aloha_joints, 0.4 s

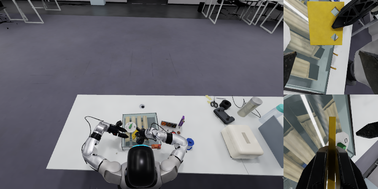R joints -63 -49 53 -31 -13 11 63, 258 24 152, 26 55 -79, 28 74 61, 7. L joints -58 66 -49 11 -64 51 -75, 264 95 158, -13 -87 -47, -77 -22 60, 79. Camera -108 13 1027, 65 -3 -76, -3 -100 2
[-1.011, 1.148, -0.852, 0.200, -1.109, 0.898, -1.301, 0.93, -1.094, -0.858, 0.924, -0.536, -0.228, 0.192, 1.096, 0.08]

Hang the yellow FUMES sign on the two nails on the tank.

[-1.014, 1.151, -0.852, 0.208, -1.106, 0.899, -1.298, 0.92, -1.093, -0.858, 0.924, -0.536, -0.228, 0.192, 1.096, 0.00]
